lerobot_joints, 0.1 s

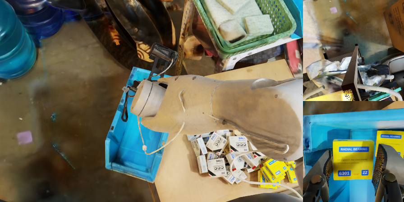R joints 21 -96 -63 -72 129 23 -23, 557 -69 103, 52 -6 -85, -53 -80 -27, 50. L joints 117 15 -147 -106 -14 11 -72, 461 341 474, 54 -14 -83, -29 -96 -3, 121. Camera 186 27 1016, 34 -9 -94, -26 -96 0
{"right_j1.pos": 21.1, "right_j2.pos": -96.0, "right_j3.pos": -63.2, "right_j4.pos": -72.5, "right_j5.pos": 128.5, "right_j6.pos": 23.2, "right_j7.pos": -22.8, "right_grip.pos": 41, "left_j1.pos": 116.7, "left_j2.pos": 14.6, "left_j3.pos": -147.2, "left_j4.pos": -106.2, "left_j5.pos": -14.3, "left_j6.pos": 11.4, "left_j7.pos": -71.6, "left_grip.pos": 100}

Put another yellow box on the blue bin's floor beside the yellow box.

{"right_j1.pos": 14.3, "right_j2.pos": -97.5, "right_j3.pos": -64.8, "right_j4.pos": -65.7, "right_j5.pos": 127.0, "right_j6.pos": 22.1, "right_j7.pos": -21.9, "right_grip.pos": 6, "left_j1.pos": 116.7, "left_j2.pos": 14.6, "left_j3.pos": -147.2, "left_j4.pos": -106.2, "left_j5.pos": -14.3, "left_j6.pos": 11.4, "left_j7.pos": -71.6, "left_grip.pos": 100}
